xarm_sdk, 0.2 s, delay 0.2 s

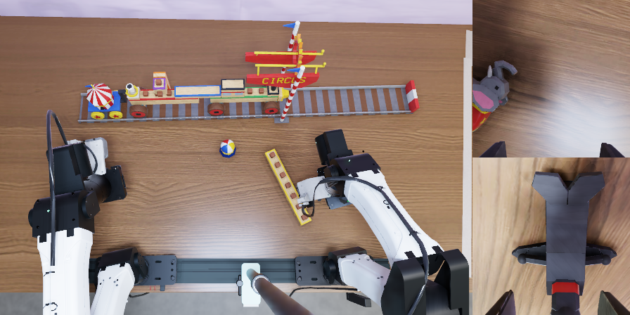R 199 -256 72, 5 -25 -97, 97 24 -2, 37. L 205 291 171, 42 6 -90, 19 -98 2, 48. Camera 40 21 912, 28 -2 -96, 0 -100 2
right.set_servo_cartesian([198.8, -255.7, 72.0, -179.1, 14.6, 104.3])
right.set_gripper_position(331)
left.set_servo_cartesian([204.9, 290.6, 170.6, 178.6, -25.3, 11.6])
left.set_gripper_position(425)

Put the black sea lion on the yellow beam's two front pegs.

right.set_servo_cartesian([205.5, -262.4, 44.0, -180.2, 14.9, 104.5])
right.set_gripper_position(321)
left.set_gripper_position(429)
